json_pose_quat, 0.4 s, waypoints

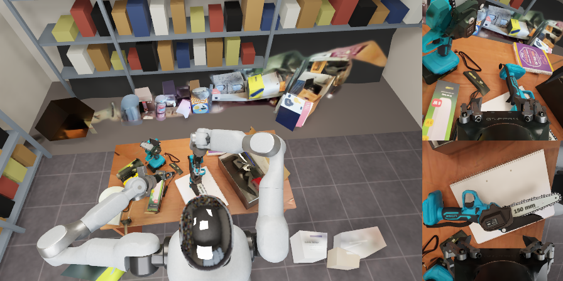R 471 55 187, -13 21 -97, -99 -6 11, 97. L 476 202 177, 58 -40 -71, -10 -90 42, 63. Camera -140 -8 1393, 56 -3 -83, -8 -100 -1
{"right": {"position": [0.471, 0.055, 0.187], "rotation": [0.034, -0.719, 0.683, 0.120], "gripper": 0.097}, "left": {"position": [0.476, 0.202, 0.177], "rotation": [0.221, 0.925, 0.017, 0.308], "gripper": 0.063}}

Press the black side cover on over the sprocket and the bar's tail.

{"done": true}
